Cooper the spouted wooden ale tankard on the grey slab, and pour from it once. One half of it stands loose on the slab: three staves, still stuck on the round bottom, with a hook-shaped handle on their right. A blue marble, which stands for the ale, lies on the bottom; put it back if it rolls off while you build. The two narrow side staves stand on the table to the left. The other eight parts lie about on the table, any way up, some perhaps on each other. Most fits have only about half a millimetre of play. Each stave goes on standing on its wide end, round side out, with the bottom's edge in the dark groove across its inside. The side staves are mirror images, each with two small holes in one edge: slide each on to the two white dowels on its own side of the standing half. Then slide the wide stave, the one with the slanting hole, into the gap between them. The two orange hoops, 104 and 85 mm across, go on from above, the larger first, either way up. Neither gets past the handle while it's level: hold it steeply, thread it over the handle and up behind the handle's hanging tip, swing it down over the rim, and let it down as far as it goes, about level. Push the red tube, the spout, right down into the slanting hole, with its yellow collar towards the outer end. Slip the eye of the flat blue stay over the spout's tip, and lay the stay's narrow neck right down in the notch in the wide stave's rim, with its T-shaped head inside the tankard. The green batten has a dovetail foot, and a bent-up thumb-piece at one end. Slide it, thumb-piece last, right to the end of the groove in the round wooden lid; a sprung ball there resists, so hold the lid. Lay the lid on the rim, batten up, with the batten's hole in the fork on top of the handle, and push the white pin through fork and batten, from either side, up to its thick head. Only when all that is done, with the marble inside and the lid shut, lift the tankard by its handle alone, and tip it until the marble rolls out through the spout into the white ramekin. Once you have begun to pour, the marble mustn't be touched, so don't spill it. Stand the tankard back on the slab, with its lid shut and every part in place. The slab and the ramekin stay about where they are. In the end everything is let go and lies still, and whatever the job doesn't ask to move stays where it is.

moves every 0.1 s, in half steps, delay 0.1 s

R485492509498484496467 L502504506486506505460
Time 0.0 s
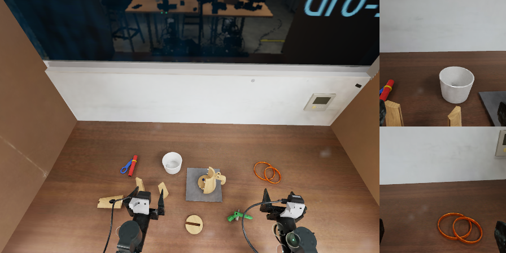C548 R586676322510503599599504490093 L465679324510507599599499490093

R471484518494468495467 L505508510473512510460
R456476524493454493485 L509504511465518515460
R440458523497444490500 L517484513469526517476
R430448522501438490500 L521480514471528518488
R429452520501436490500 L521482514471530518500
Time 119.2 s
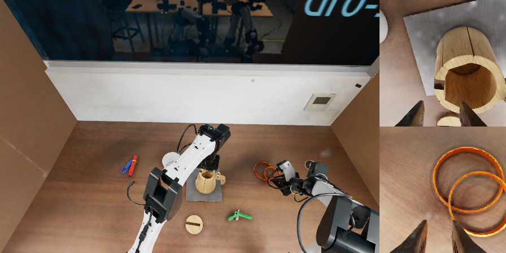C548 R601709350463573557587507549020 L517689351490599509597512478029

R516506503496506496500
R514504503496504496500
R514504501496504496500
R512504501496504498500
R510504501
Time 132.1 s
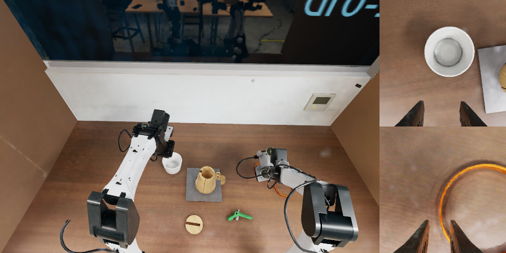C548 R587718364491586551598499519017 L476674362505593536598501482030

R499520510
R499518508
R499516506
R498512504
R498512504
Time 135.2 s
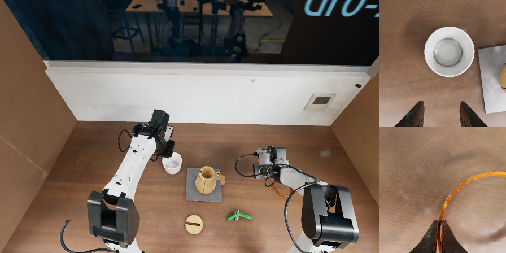C548 R583713365483582554598510514003 L476674362505593536598501482030

R420434453509504557498
R420430455509504559498
R420430453507504560498
R420432451505502560498
R421432448505502560498
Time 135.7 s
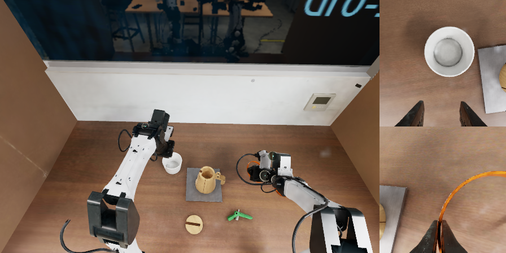C548 R570701358462569562591540511003 L476674362505593536598501482030

R423434446505502560498
R425436444503502560498
R427438444499502560498
R429440444497502558498
R431444444497502558498
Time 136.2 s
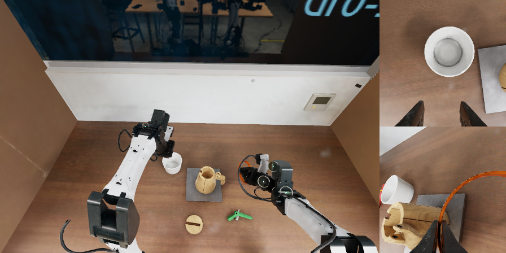C548 R556687351444546569573567514003 L476674362505593536598501482030

R433446443497504558498
R444464453492504549498
R459484463489504539498
R474496476490506527498
R489502483491506517498
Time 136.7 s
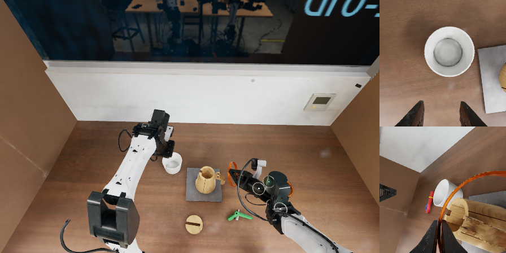C548 R543677343433524570549585517003 L476674362505593536598501482030

R493508491493506511498
R496510496497504506498
R494516497
R494528497
R494530497
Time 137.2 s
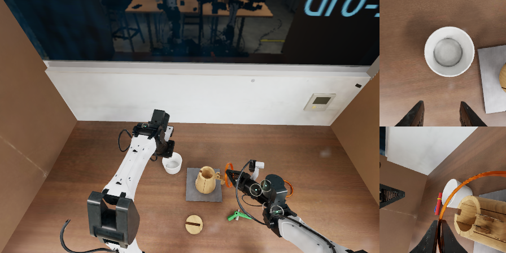C548 R540677343433521571544589516003 L476674362505593536598501482030

R496528496
R500522496
R504518496
R506514496
R503514494
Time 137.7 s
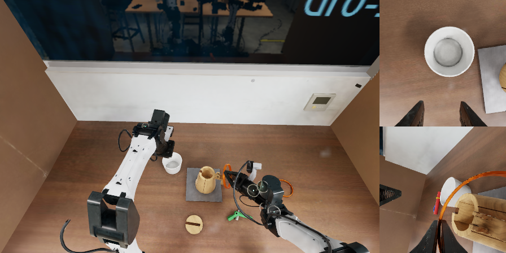C548 R539679343433522571544589514003 L476674362505593536598501482030

R503514494
R503514494
R504510496
R502504498
hold
hold
